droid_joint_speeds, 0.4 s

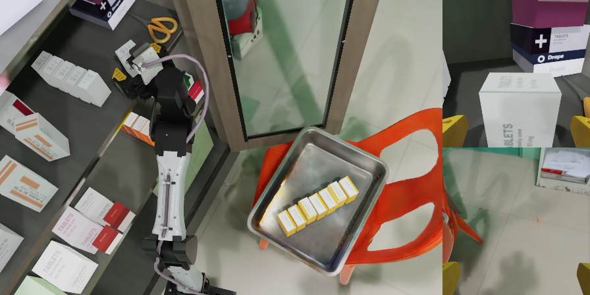R joints -63 92 96 -60 -48 -49, 279 -503 320, 84 1 -55, 2 -100 1, 94. L joints 8 104 123 -21 -48 -2, 461 419 517, 55 83 -2, 83 -55 0, 79. Camera -3 -1 1289, 35 20 -92, 23 -96 -12

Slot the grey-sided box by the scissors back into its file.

[0.00, 0.00, 0.00, 0.00, 0.00, 0.00, 0.00, 0.02, 0.05, 0.08, -0.05, 0.01, -0.01, 0.64]
